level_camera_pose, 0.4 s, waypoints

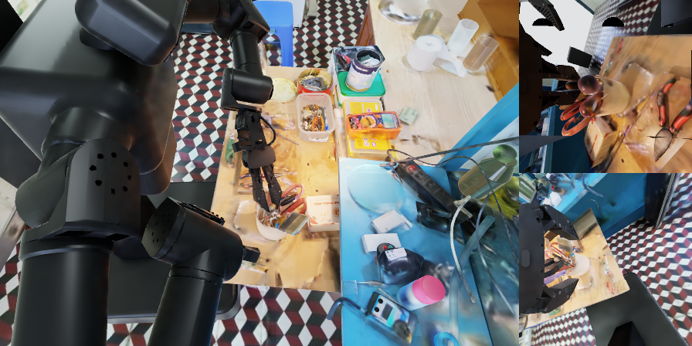R -46 717 232, 37 91 20, -82 21 54, 96. L 33 767 358, 24 63 -74, 90 13 41, 21. Camera 929, 0 85 52, 100 0 0
R488679308537591520418521554096 L508692339524563426590513541021

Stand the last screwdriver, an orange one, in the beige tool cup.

R488679308537591520418521554097 L508692340523563426591514540036
